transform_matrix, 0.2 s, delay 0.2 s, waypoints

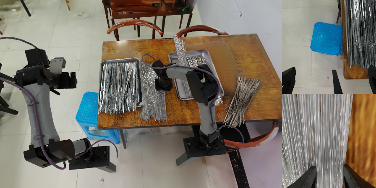R 365 -138 15, 14 -1 -99, -9 -100 0, 31. L 273 347 320, 48 -2 -88, -4 -100 0, 90. Camera -168 30 956, 48 -3 -88, -9 -100 -2
right matrix: 0.987 -0.088 0.137 0.365 -0.087 -0.996 -0.012 -0.138 0.137 0.000 -0.991 0.015; gripper: 0.031
left matrix: 0.876 -0.037 0.482 0.273 -0.031 -0.999 -0.021 0.347 0.482 0.003 -0.876 0.320; gripper: 0.090

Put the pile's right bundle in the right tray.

right matrix: 0.988 -0.090 0.128 0.373 -0.090 -0.996 -0.013 -0.140 0.129 0.001 -0.992 0.106; gripper: 0.000
left matrix: 0.875 -0.038 0.482 0.273 -0.032 -0.999 -0.021 0.347 0.482 0.003 -0.876 0.320
